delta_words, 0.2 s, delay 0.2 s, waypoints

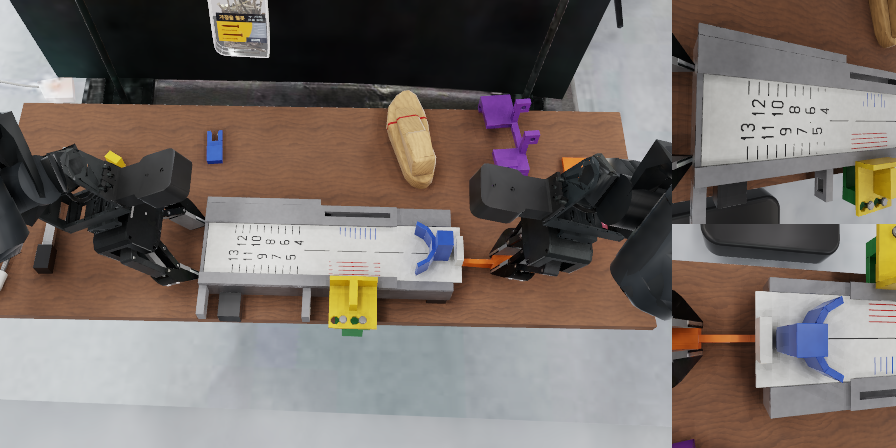R 204 814 332, -35 94 2, 4 -1 100, 16. L -174 815 349, 57 82 -1, -1 0 -100, 62. Camera 936, 0 91 42, 100 0 0

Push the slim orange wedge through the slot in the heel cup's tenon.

R left 14 tipaway 0 close 16 L right 0 tipleft 1 close 1
